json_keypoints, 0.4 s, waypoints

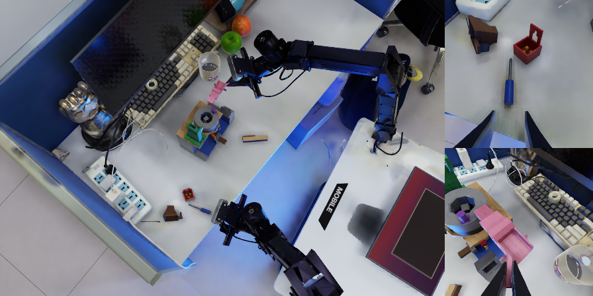R 514 -133 200, 59 59 -56, 72 -69 4, 5. L 353 225 37, 81 11 -57, 14 -99 1, 29. Camera 269 337 1332, 14 -23 -96, -86 -50 0
{"right": {"points": [443.5, -203.8, 267.0, 504.9, -124.8, 199.5, 522.9, -141.9, 200.4]}, "left": {"points": [255.6, 211.6, 105.3, 356.6, 200.9, 36.8, 349.5, 249.8, 36.4]}}

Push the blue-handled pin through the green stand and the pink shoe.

{"right": {"points": [442.7, -166.8, 280.4, 500.6, -82.2, 217.2, 515.9, -95.0, 217.2]}, "left": {"points": [255.9, 212.8, 104.9, 357.3, 203.3, 36.6, 349.2, 253.2, 36.4]}}
